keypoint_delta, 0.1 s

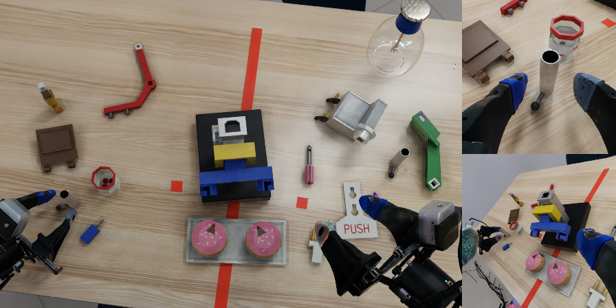R 139 652 146, -65 22 73, 70 55 45, 90. L -274 852 205, 60 35 72, 77 0 -64, 44. Camera 895, 0 95 32, 100 0 0

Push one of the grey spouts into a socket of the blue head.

R500500500497498498503502502 L504502506496500504503500498
